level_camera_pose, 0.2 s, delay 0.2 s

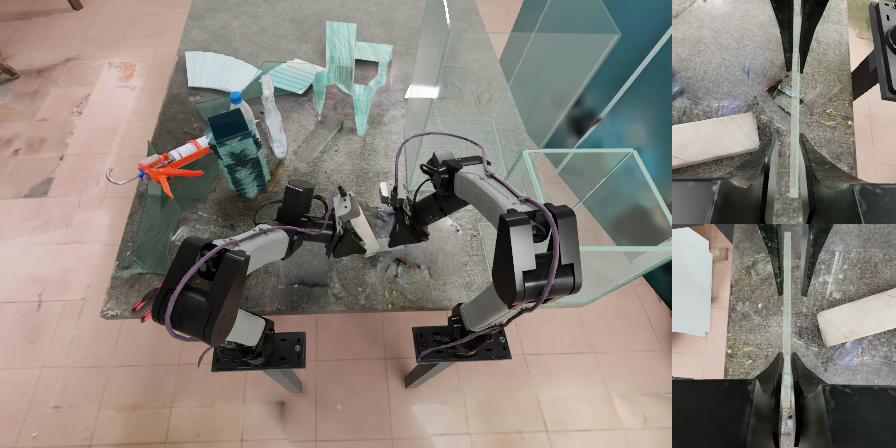R 113 747 385, -80 58 -18, -6 21 97, 5. L 44 762 382, 95 32 2, 9 -20 -98, 16. Camera 868, -2 87 50, 100 2 0
R528687346420558482494521597005 L511690346595532502509480402016

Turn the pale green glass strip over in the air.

R528687347421558482492520598000 L511691345595531502509480402030
